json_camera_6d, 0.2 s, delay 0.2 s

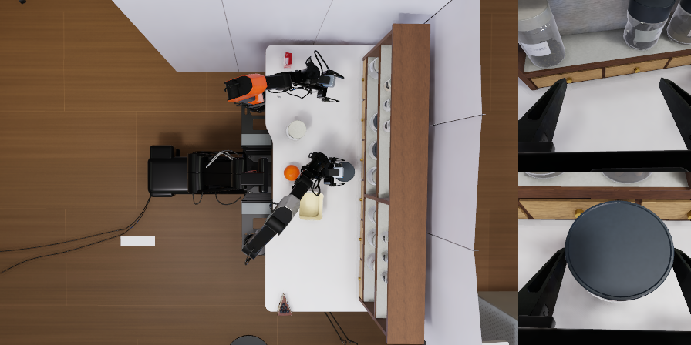R 357 -2 1911, 86 0 51, -1 100 2, 92. L 323 -336 1794, 92 16 37, -19 98 2, 92. Camera 2001, 1 3 -100
{"right": {"position": [0.357, -0.002, 1.911], "rotation": [0.507, 0.020, -0.861, -0.013, 1.000, 0.016], "gripper": 0.092}, "left": {"position": [0.323, -0.336, 1.794], "rotation": [0.358, 0.089, -0.930, -0.185, 0.982, 0.023], "gripper": 0.092}}

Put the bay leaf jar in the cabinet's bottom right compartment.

{"right": {"position": [0.334, -0.006, 1.880], "rotation": [0.524, -0.018, -0.852, 0.056, 0.998, 0.014], "gripper": 0.094}, "left": {"position": [0.323, -0.336, 1.794], "rotation": [0.357, 0.089, -0.930, -0.185, 0.982, 0.023], "gripper": 0.094}}
